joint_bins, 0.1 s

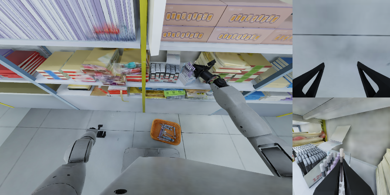R joints -16 -48 20 91 -51 1 21, 714 -296 726, 82 57 6, 57 -82 0, 7. L joints 17 25 -4 -6 -4 22 27, 308 576 49, 0 0 -100, 0 -100 0, 89. Torso joints -611. Base. Camera 159 61 1153, 53 0 -85, 2 -100 1

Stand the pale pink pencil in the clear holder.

128 128 128 127 128 128 128 6 128 128 128 128 128 128 128 252 128 128 128 128
